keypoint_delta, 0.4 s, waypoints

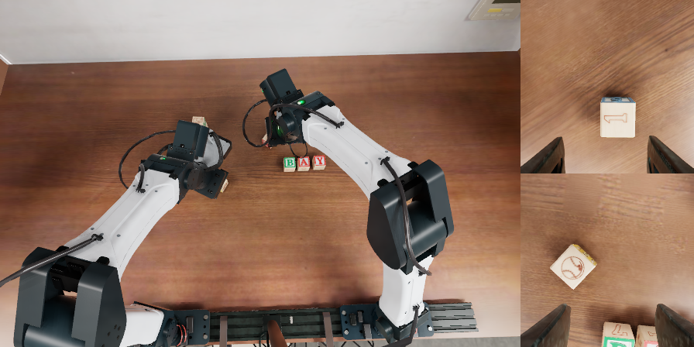R 57 697 373, -5 93 36, 99 0 14, 54. L -126 712 261, 15 94 32, 89 1 -45, 54. Camera 789, -1 93 35, 100 1 0

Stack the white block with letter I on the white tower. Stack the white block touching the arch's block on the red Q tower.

R507506520447489441405487539 L503521494505501488499503496
